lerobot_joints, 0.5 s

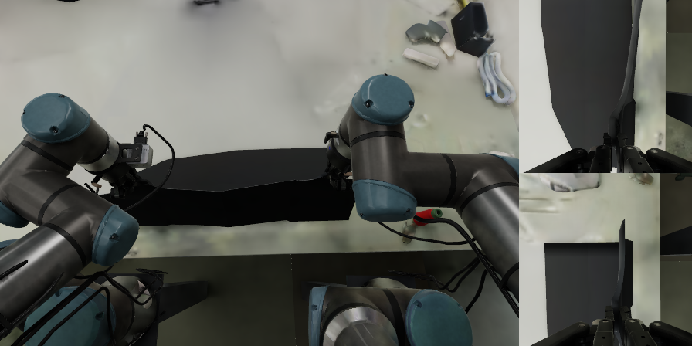R joints 89 -107 139 -122 -90 -93, 307 -174 295, -1 0 -100, -100 -3 1, 9. L joints 62 -111 148 -127 -90 -120, 293 295 259, 0 0 -100, -100 -3 0, 9. Camera 82 2 948, 32 -1 -95, 1 -100 2
{"right_j1.pos": 89.1, "right_j2.pos": -107.3, "right_j3.pos": 139.4, "right_j4.pos": -121.8, "right_j5.pos": -90.2, "right_j6.pos": -92.5, "right_grip.pos": 11, "left_j1.pos": 61.8, "left_j2.pos": -111.2, "left_j3.pos": 147.9, "left_j4.pos": -126.8, "left_j5.pos": -90.0, "left_j6.pos": -119.5, "left_grip.pos": 10}

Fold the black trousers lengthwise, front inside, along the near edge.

{"right_j1.pos": 89.2, "right_j2.pos": -99.3, "right_j3.pos": 138.8, "right_j4.pos": -129.2, "right_j5.pos": -90.2, "right_j6.pos": -92.4, "right_grip.pos": 0, "left_j1.pos": 64.3, "left_j2.pos": -101.6, "left_j3.pos": 147.4, "left_j4.pos": -135.9, "left_j5.pos": -90.0, "left_j6.pos": -117.0, "left_grip.pos": 0}
